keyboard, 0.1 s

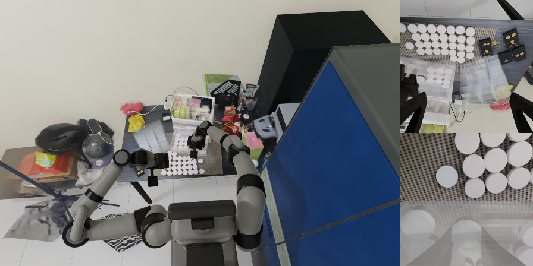R -39 1163 632, 0 100 -1, -99 0 14, 28. L -225 938 432, -3 95 31, -100 0 -9, 89. Camera 1255, -1 84 54, 100 2 0

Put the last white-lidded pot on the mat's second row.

R> d1 r1 w1 x5
